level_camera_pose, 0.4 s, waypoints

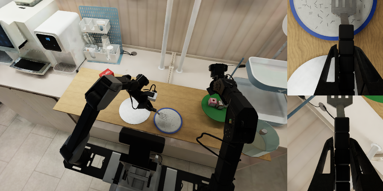R 419 649 517, 51 69 52, -76 64 -11, 16. L 42 759 445, 57 79 -21, -34 0 -94, 16. Camera 904, 0 82 58, 100 0 0
R605662379551569552424564489016 L510690361557579479466500406016

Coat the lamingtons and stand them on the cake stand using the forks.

R604662380551568552425565488000 L510690361557579479465500406000
